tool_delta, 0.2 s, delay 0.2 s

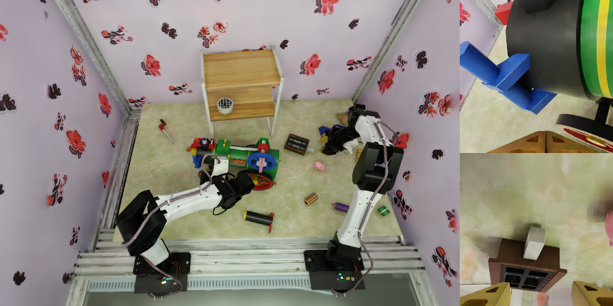R 376 890 579, -46 87 16, -20 8 -98, 37. L -107 809 418, -47 42 78, 84 49 24, 0. Camera 961, -2 85 53, 100 2 0

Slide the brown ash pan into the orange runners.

R506498490506498526501 L500500500500500500500
